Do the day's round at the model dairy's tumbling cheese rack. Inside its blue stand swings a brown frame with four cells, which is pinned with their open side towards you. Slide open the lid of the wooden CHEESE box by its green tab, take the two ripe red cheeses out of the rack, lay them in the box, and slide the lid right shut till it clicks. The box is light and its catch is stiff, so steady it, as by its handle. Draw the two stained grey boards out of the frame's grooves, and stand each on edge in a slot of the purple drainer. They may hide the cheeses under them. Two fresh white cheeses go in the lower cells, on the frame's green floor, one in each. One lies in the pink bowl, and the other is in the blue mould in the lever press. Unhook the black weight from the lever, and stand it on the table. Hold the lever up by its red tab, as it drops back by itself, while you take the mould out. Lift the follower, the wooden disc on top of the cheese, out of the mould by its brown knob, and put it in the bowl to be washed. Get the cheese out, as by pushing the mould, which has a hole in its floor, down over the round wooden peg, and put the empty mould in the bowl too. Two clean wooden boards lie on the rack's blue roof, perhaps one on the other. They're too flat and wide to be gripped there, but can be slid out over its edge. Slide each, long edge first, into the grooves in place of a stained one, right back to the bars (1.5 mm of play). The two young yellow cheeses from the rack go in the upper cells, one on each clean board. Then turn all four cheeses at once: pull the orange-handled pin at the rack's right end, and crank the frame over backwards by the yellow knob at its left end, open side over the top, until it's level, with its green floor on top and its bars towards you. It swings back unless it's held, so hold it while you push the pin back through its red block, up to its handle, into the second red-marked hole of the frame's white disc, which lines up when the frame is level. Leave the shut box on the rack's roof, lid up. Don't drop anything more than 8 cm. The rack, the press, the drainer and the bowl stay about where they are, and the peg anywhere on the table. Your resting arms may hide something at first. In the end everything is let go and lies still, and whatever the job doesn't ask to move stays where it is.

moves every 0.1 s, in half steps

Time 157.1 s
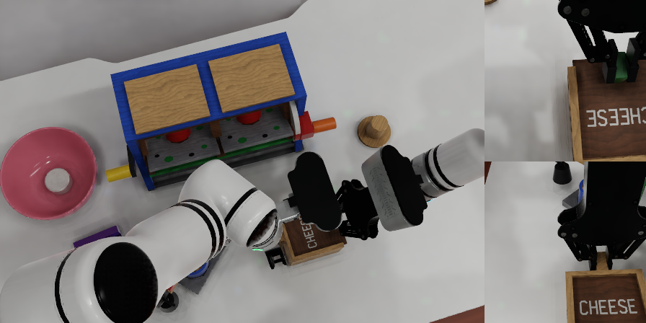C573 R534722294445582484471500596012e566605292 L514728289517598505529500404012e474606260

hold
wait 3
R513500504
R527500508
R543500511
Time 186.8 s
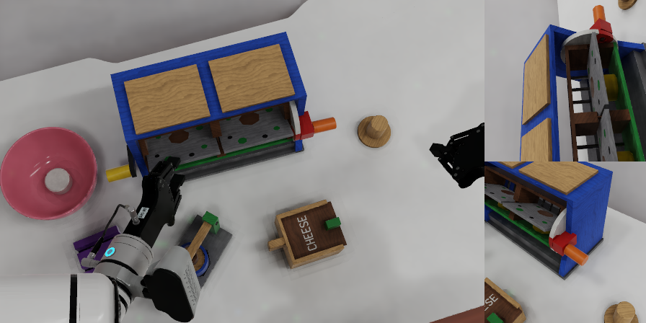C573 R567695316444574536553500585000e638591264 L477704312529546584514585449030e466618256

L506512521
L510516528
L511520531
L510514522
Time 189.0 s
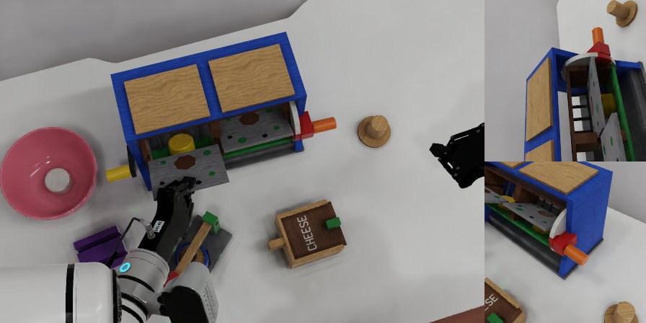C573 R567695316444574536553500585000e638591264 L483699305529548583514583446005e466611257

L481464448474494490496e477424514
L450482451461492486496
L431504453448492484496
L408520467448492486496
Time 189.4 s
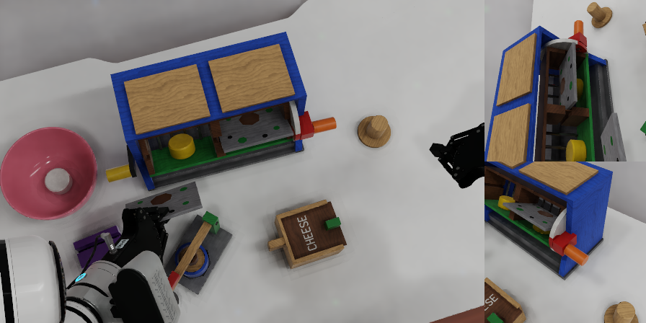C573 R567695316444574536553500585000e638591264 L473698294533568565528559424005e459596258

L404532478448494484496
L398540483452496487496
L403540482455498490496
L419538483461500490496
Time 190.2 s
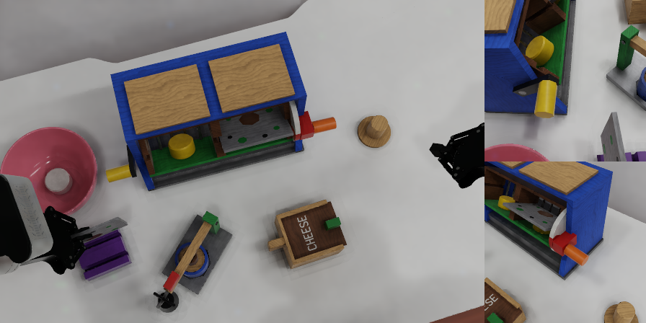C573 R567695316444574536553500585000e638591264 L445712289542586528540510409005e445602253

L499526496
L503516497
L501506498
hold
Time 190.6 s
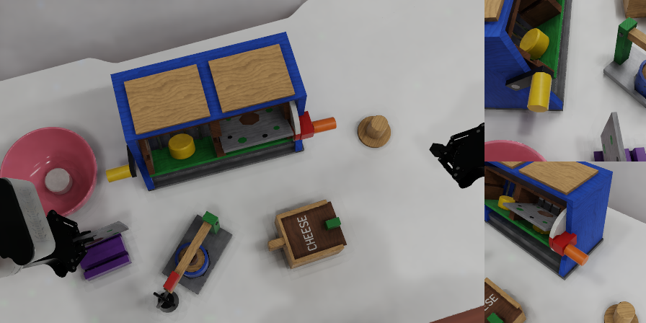C573 R567695316444574536553500585000e638591264 L445715288542586527539509409005e445606252

hold
L502504501
L500508500
L500510500
L502510501
L504506499
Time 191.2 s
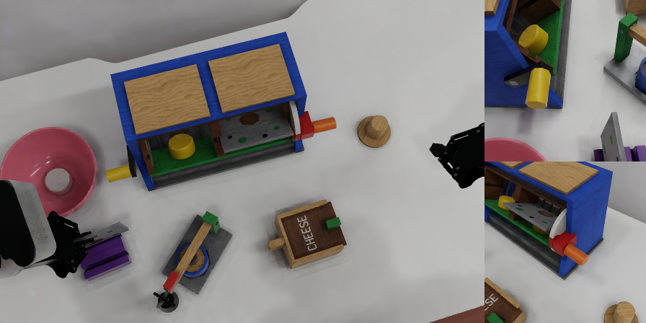C573 R567695316444574536553500585000e638591264 L445716288542586527539509409005e444607251

L503504499
L503504499
L503504497
L504508499
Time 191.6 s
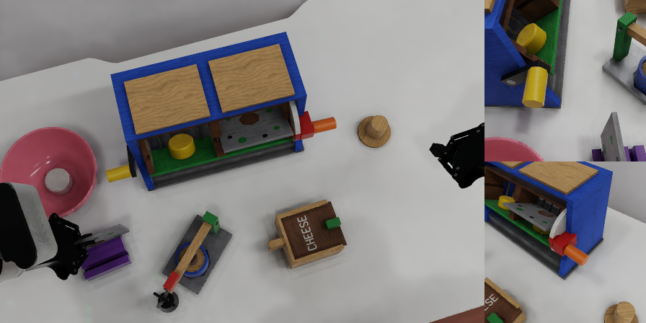C573 R567695316444574536553500585000e638591264 L445717287542586527539509409005e444607251

L501510503
L501514503
L501516503
L502512501
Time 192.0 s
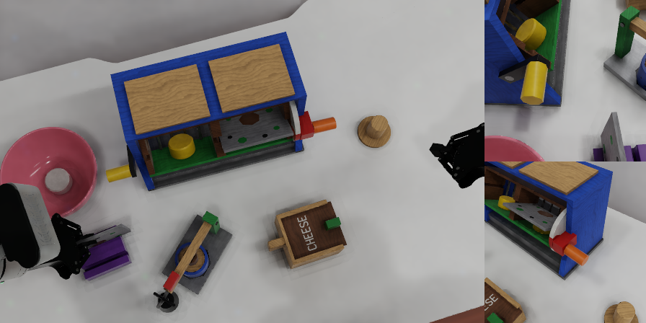C573 R567695316444574536553500585000e638591264 L445720288542586527539509409005e444610250

L502506501
hold
hold
hold
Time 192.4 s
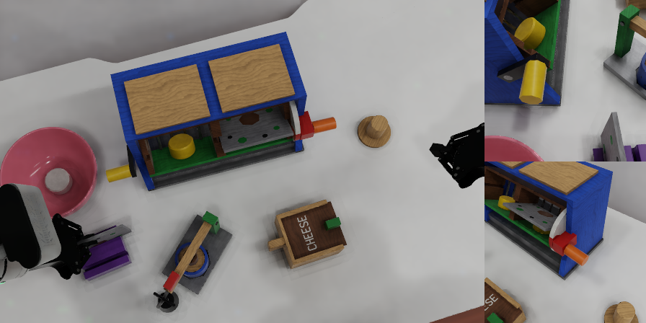C573 R567695316444574536553500585000e638591264 L445720288542586527539509408005e444610250

L500500500500500500514
L500500500500500500512
L500500500500500500509
hold
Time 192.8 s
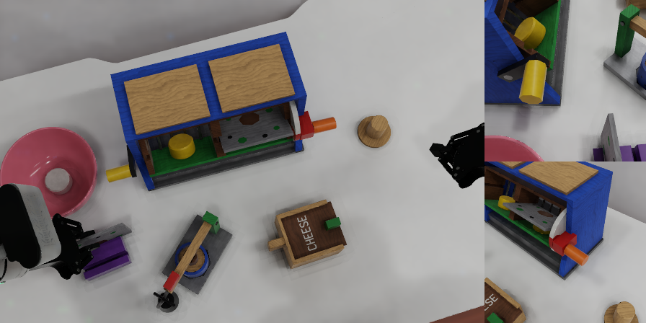C573 R567695316444574536553500585000e638591264 L445720288542586527539509409016e444609250

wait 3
L497478497
L492454491
L505442504505486497535
L519444512506474495535
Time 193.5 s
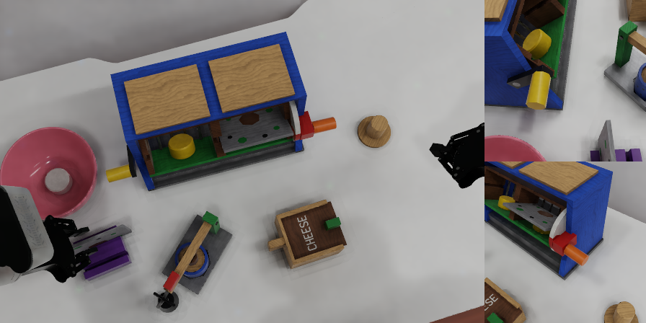C573 R567695316444574536553500585000e638591264 L446712287542585531546510412036e446602253

L546462527509456492523
L562478543513442492506
L572488537510436488500
L570488539510438488500
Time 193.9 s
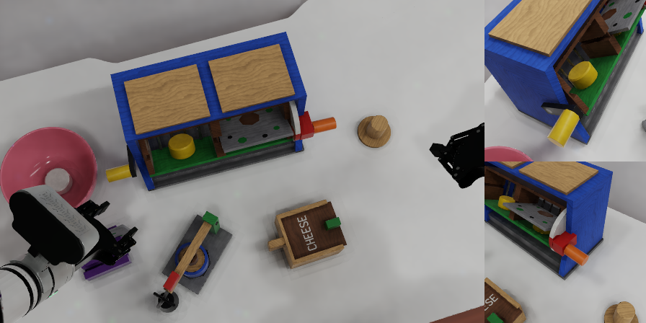C573 R567695316444574536553500585000e638591264 L459708295530579553578512439050e453593256

L573490535510438488500
L571492533510438488500
L568496536512438489500
L565500539512440489500
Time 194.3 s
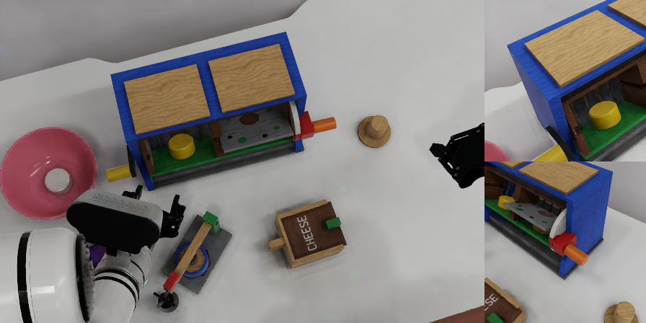C573 R567695316444574536553500585000e638591264 L470706302510573568597509477050e466595260

L550512541509446490500
L536518547509450492500
L522522545508458494500
L518522537506468494500
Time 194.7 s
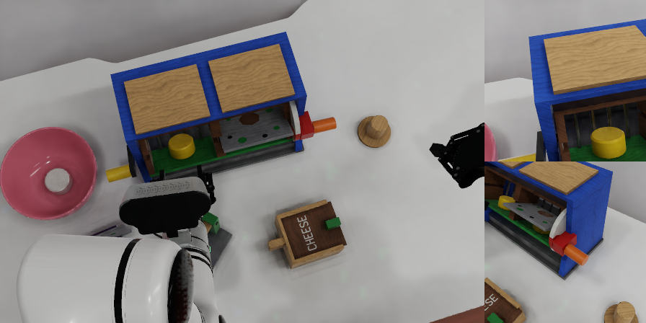C573 R567695316444574536553500585000e638591264 L478710312486568572599502517050e481601260

L509518526503478497500
L509512519503486499500
L505504510503494499500e498512499
L505500504e491504501
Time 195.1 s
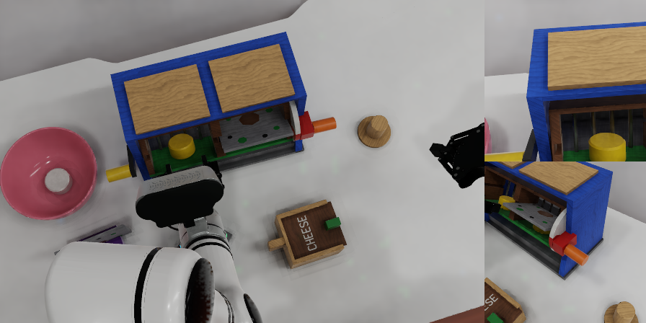C573 R567695316444574536553500585000e638591264 L480713315481567572597500526050e484605259

hold
L499496502
L499496502
hold
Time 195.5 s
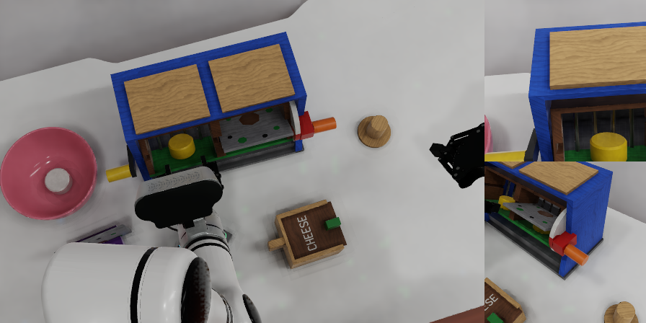C573 R567695316444574536553500585000e638591264 L479712315481567572597500526050e483605259

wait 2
L495510515
L493518529
L489528536
L490534539
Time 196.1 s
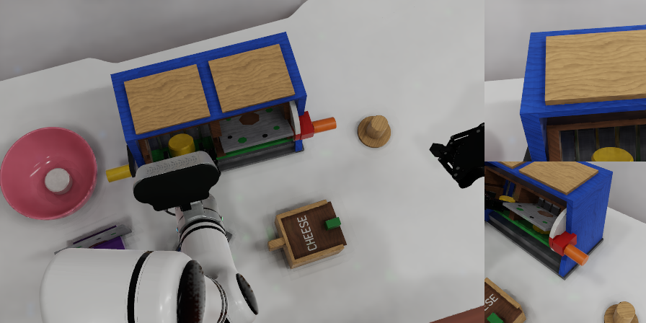C573 R567695316444574536553500585000e638591264 L478716322481566572597500526050e482608259

L491528529
L495520517e478522497
L496512505498500499477e480512498
L496504499499498497477
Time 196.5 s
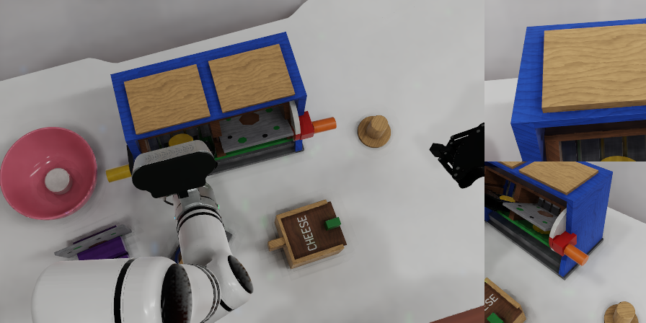C573 R567695316444574536553500585000e638591264 L477719326481567572597500526042e479612258

L500500500498498499486
L500502500500500500488
L502500501500500500488
L501502498500500500488
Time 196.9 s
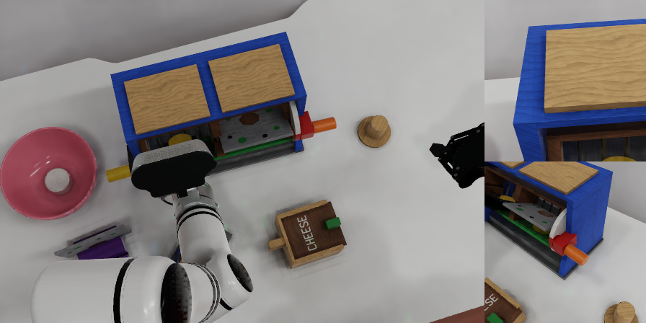C573 R567695316444574536553500585000e638591264 L477719326481567572597500526040e479612258

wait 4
L504490489
L508480475
L512470462
L514462454
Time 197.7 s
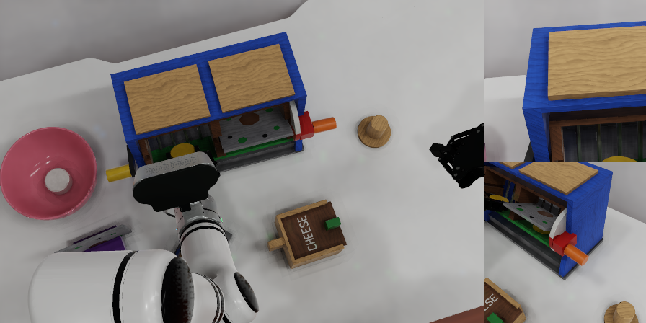C573 R567695316444574536553500585000e638591264 L478715319481567572596500526040e479608259

L498462445500506500490
L481464440502510501490e456478505
L449470428502518501490e429490501
L429474419503524499490
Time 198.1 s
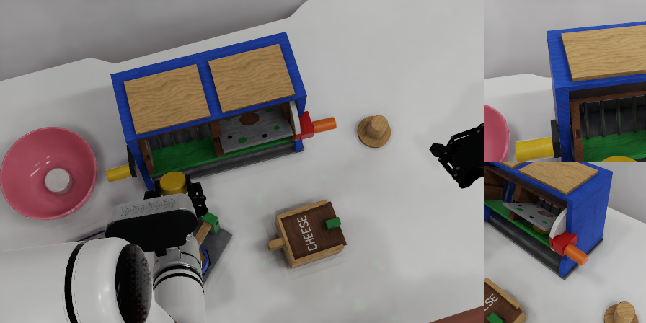C573 R567695316444574536553500585000e638591264 L473708305489566574599499515040e471604259

L416478413501526503490
L423478413502526501490
L430496409502526501490
L435512406502528501490
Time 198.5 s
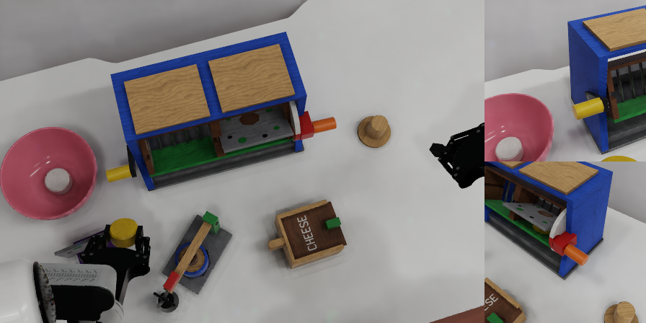C573 R567695316444574536553500585000e638591264 L458706287505565576600500494040e454610255

L462548415501524498490
L479574428503518499490
L500580441501514498490
L503574451500510500490
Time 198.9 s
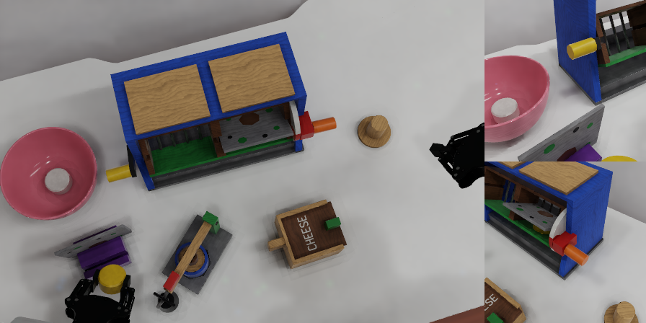C573 R567695316444574536553500585000e638591264 L454719273514564575598500481040e446625244

L505562470500506500490
L505556478498504499490
L501542490
L500534494
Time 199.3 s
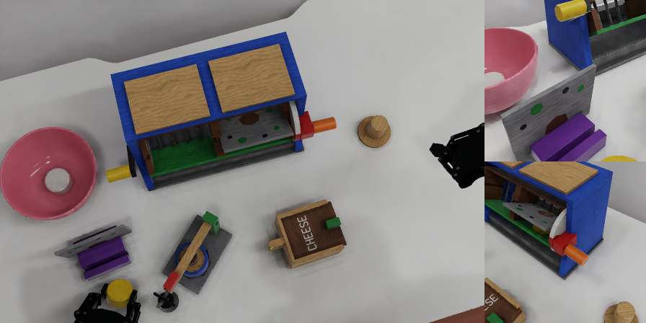C573 R567695316444574536553500585000e638591264 L455730270517564575598500478040e446633238

L501518498500500500517
L499506497500500500517
L498502499500498500513
hold
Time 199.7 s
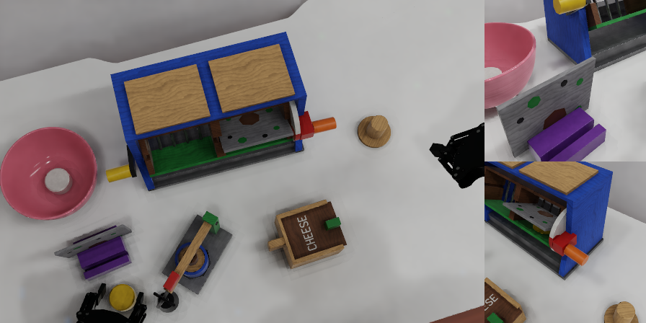C573 R567695316444574536553500585000e638591264 L455731270517564575598500478055e446635237

hold
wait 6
L498486499
L500472500
L488434513498494499496
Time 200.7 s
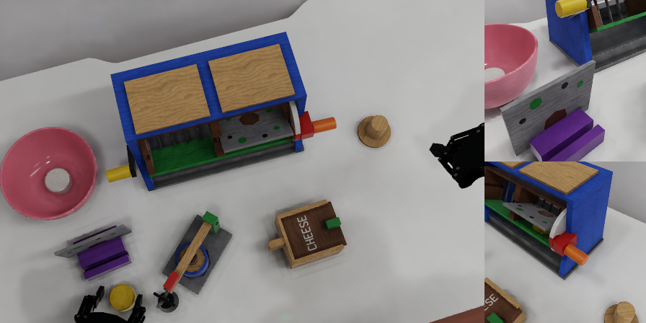C573 R567695316444574536553500585000e638591264 L454728269516566574598499480055e446630240

L478406518494488500500
L456400553487472500500
L439410579481458500500
L432436609479456502500
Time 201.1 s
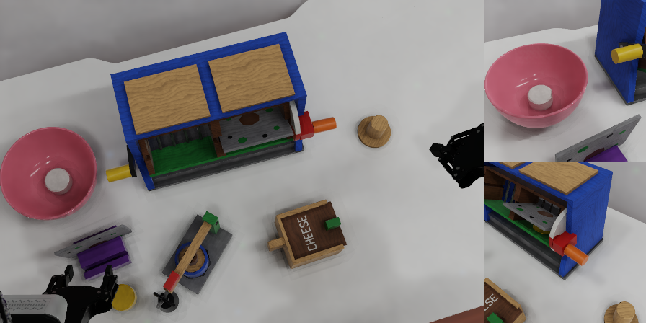C573 R567695316444574536553500585000e638591264 L445711278499575566600497505052e449608253

L433464621479456502500
L439488621484468503500
L446506613489478503500
L452520586493486502500
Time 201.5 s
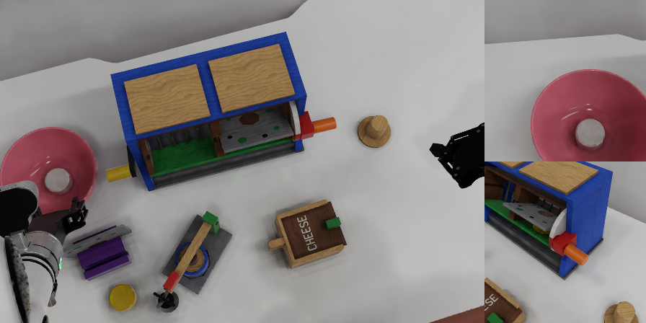C573 R567695316444574536553500585000e638591264 L432711301485582555596500527052e456591258

L463520570497494501500
L477524539
L484516524498498499500
L493508510
